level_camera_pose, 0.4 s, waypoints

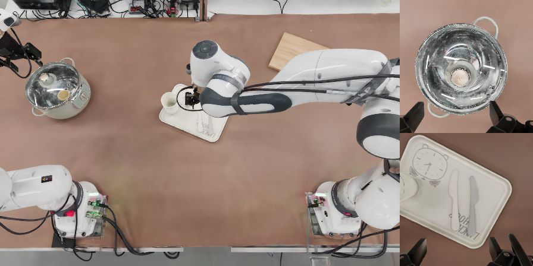R 9 874 437, 0 100 0, 100 0 7, 84. L -667 770 557, 0 100 0, 97 0 26, 85. Camera 1048, -1 94 35, 100 1 0
R502718359500600500600500507084 L333693389500600500597500526085

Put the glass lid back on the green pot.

R503717358501600500600499507085
